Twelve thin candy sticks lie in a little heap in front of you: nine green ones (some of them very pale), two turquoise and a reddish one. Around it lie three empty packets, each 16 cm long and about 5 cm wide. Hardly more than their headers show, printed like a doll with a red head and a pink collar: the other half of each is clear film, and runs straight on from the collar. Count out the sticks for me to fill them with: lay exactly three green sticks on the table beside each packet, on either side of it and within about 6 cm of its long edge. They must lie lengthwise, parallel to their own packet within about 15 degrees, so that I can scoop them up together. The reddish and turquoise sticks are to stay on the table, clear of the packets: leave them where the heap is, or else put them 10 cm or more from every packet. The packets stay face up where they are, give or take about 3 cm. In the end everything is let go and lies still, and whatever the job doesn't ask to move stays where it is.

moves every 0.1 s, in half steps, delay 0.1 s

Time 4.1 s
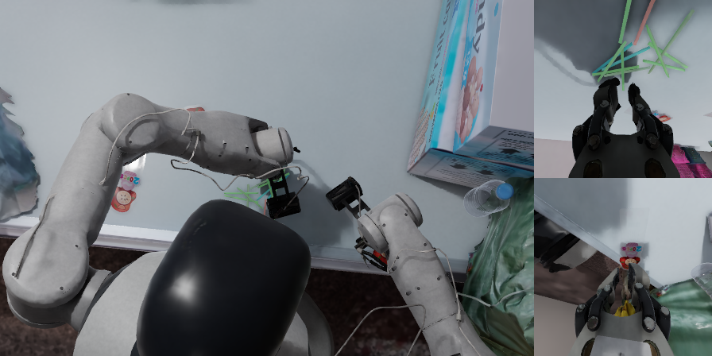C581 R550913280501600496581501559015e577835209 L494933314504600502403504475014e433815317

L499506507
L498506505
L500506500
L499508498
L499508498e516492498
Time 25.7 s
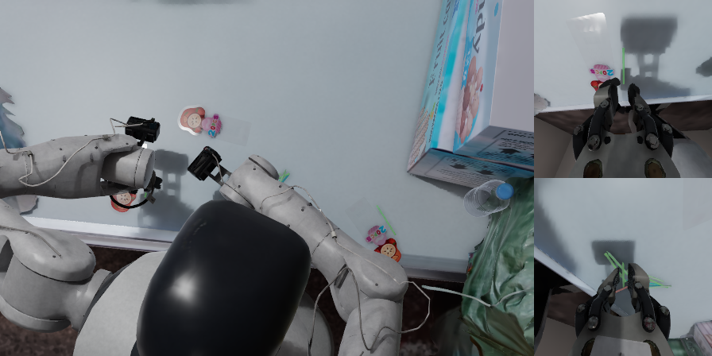C581 R481931307492599506562501579014e538841249 L427926315496600500597504476014e363816296

R497504499500500500486
R498502501500500500486
R498500501501500502495
hold
hold
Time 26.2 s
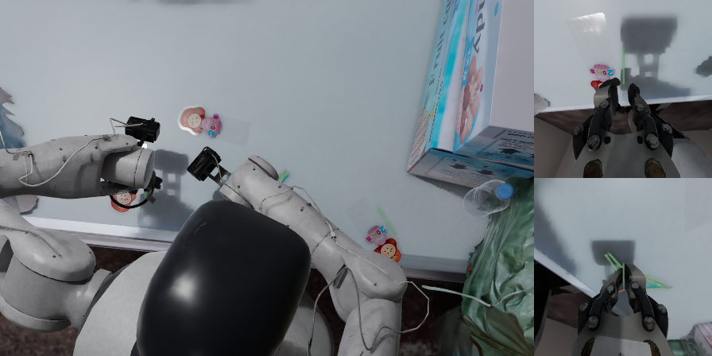C581 R480932307491599506561501579002e538841249 L427926315496600500597504476014e363816296

hold
R500490500
R500478500
R501456502
R500442504
R500460504
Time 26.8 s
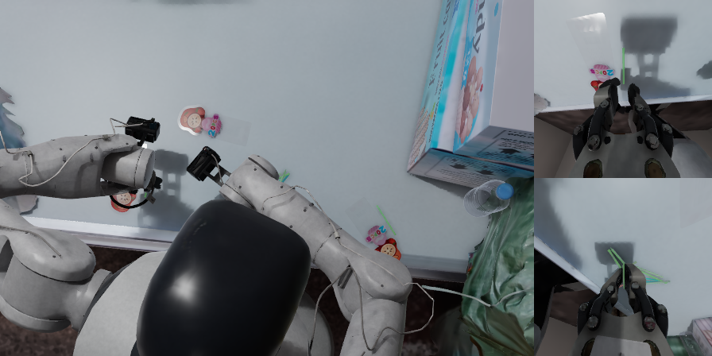C581 R480926306491599505561501579002e540841249 L427926315496600500597504476014e363816296

R500486504
hold
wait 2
R511500500
R521500498499502498499
R560498493501508497499
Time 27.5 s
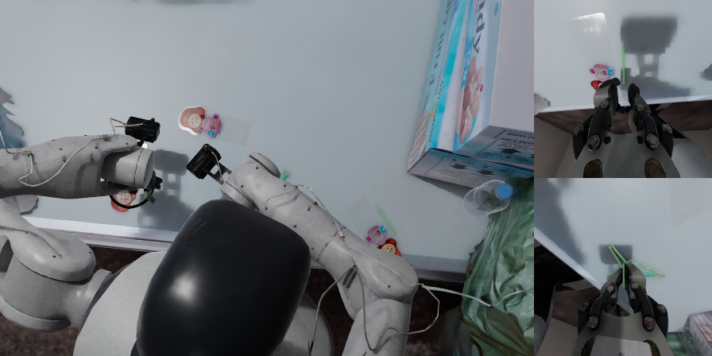C581 R481923307491599506562501579002e543840249 L427926314496600500597504476014e364816296

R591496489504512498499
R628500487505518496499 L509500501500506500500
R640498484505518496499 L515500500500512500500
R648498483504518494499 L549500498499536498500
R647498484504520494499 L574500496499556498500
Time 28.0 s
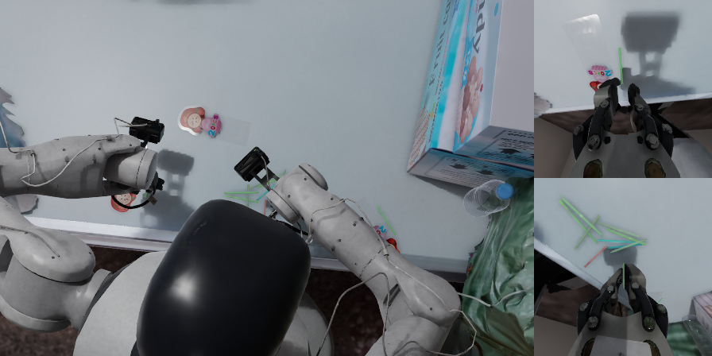C581 R509923303495599509571497570001e560838239 L429926314495600500595504468014e366817298

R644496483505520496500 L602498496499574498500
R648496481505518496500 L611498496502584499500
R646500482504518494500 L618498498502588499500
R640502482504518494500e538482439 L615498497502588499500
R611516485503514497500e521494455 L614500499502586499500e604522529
